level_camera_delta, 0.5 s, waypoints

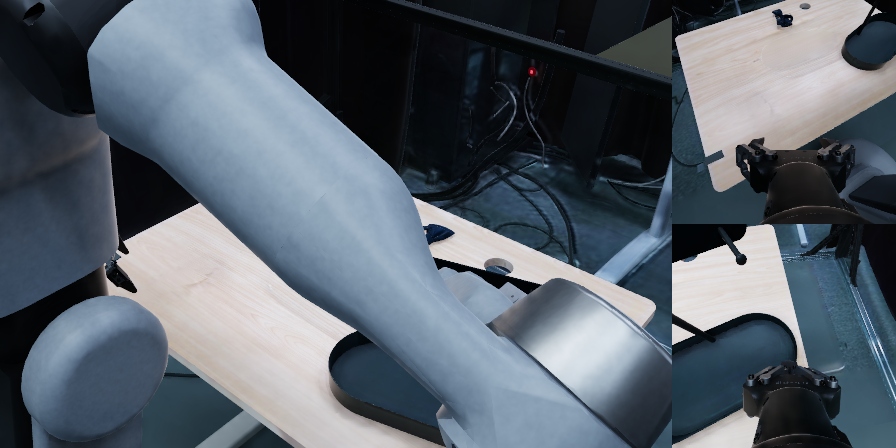R 216 763 649, 33 91 25, 59 0 -81, 0. L -311 698 912, 46 87 17, 34 1 -94, 101. Camera 787, 0 56 83, 100 0 0

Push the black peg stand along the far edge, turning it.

R498495499500500500500 L500500500500500500501
